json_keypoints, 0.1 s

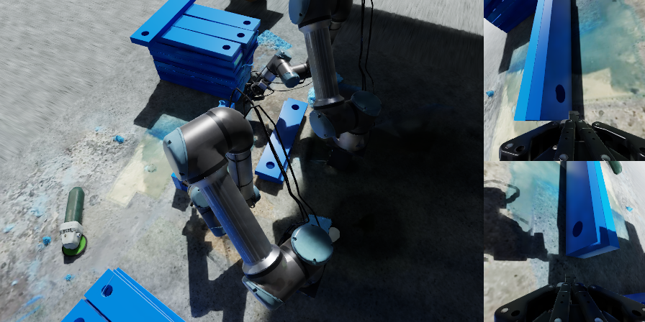R 551 -403 81, 43 43 -79, 87 5 49, 1. L 520 173 85, 48 -38 -79, -87 -5 -50, 0. Camera 57 624 1212, 25 -49 -83, -89 -46 0
{"right": {"points": [500.2, -454.7, 175.8, 542.3, -403.1, 75.5, 560.2, -402.1, 85.6]}, "left": {"points": [463.0, 218.0, 179.9, 511.4, 172.2, 79.7, 528.9, 173.2, 89.7]}}

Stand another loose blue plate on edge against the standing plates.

{"right": {"points": [467.8, -516.8, 212.4, 467.3, -467.0, 102.8, 487.1, -465.4, 105.2]}, "left": {"points": [421.4, 171.8, 211.5, 428.9, 124.9, 100.8, 448.9, 126.2, 103.5]}}
